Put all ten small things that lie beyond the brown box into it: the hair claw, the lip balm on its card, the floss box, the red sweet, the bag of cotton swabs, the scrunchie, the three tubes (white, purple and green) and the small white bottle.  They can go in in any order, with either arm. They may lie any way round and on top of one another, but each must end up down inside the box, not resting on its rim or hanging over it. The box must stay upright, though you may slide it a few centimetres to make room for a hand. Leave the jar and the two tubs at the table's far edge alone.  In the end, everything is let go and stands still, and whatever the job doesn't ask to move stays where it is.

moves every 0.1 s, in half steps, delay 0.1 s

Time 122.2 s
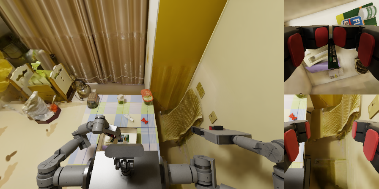C548 R615699353497582558600502503106e640653239 L449794375508599514594497467002e392731352

hold
hold
hold
L500500500500500500540
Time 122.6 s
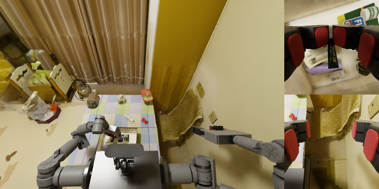C548 R615699353497582558600502503106e640653239 L449795375508599514594497467002e390731352

L500498500500500500540
L500496500500500500540
L500494500500500500540
R488510507498498500500 L498482500500500500540
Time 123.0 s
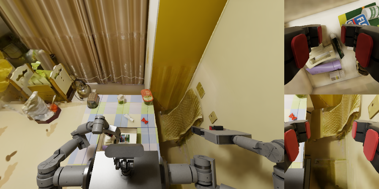C548 R615699353497582558600502503106e640652239 L449795375508599514594497467073e391730353

R476518515498496500500 L498470500500500500524
R447536530497490497500 L494438501500500502507
R423552545495484497500 L489410501e499416529
R406564555495482497500 L473392502498498500500e478394530
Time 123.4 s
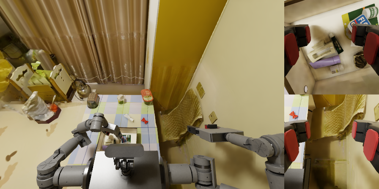C548 R606706359495583556599499510106e638647244 L448782375507599513594498466106e391721355

R396570561493482496500 L456382504496496499500
R394570562494480499500 L424402506495496503500
R394572562494480499500 L399424508495494503500e422422499
R394574561493480496500 L379454507493492502500e392444488
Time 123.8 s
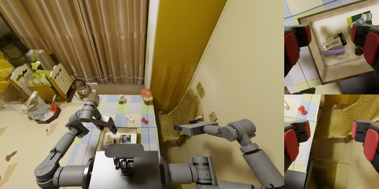C548 R583721372489585551597498524106e632634258 L432762376506599510595497470106e383704358

R394574562495480497500 L367480504491490504500
R394574561494480499500 L371490507491490504500
R395576559494480499500 L369494507491490504500e400478463
R395580557494480499500 L381494506493492502500e403472460
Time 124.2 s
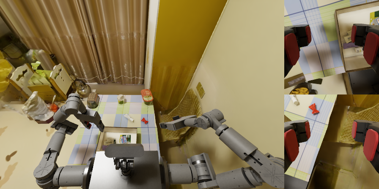C548 R561736385484588545592497539106e620623281 L405759378503600503597498477106e363698354

R394574561496480499500 L394494505493492502500
R395576559494480499500 L412496505495494503500
R394572561496480499500 L431498504496496501500
R394578561496480499500 L456498502e466482479
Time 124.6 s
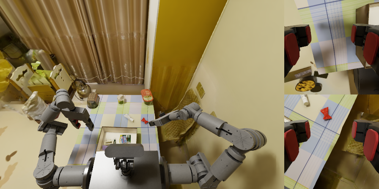C548 R541750397479589541586498550106e608621305 L387758379501600500598499480106e351695348

R393578558496480499500 L473500502500496502500e475480484
R393578558498480501500 L487500501
R394574561498482501500
R395576557498482500500
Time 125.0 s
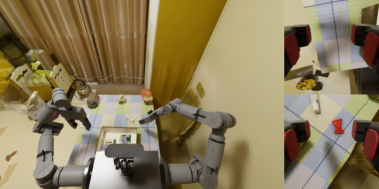C548 R516767412473589535577498564106e592633333 L382757379501600499598499482106e347693346

R395576557498480501500
R403574552498480501500
R407572543498482501500
R427556538498486501500
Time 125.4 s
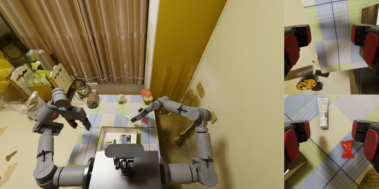C548 R495781425467589531567499574106e581650349 L382757379501600499598499482106e346693345

R442544527498488500500 Le495492497
R461532515498492500500 Le495492497
R476520506
R489510503
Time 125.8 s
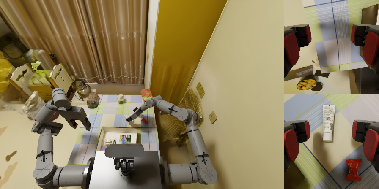C548 R486788429465590528563500578106e574662355 L382757379501600499598499482106e346692345

R498502500
hold
hold
R497514497
R493528494500502500500
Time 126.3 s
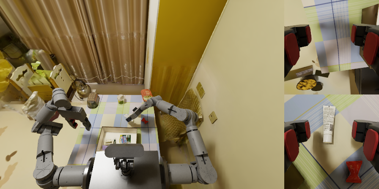C548 R485789430465589528563500578106e572664356 L382757379501600499598499482106e346692345

R491538494
R489542495500504500500
R492536500
R493528502
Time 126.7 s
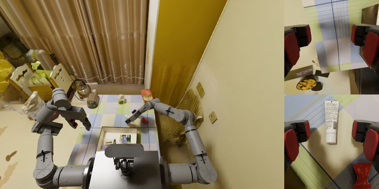C548 R483796428466590528564501577106e570667356 L382757379501600499598499482106e346692345

R496520501
R498512501
R498506500
R500500500
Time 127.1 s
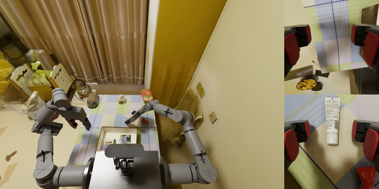C548 R482800428466590528565501576106e569669357 L382757379501600499598499482106e346692345

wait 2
R500502500500500500495
R500502502500500500495
R501502502500500500491
R501502502500500500491
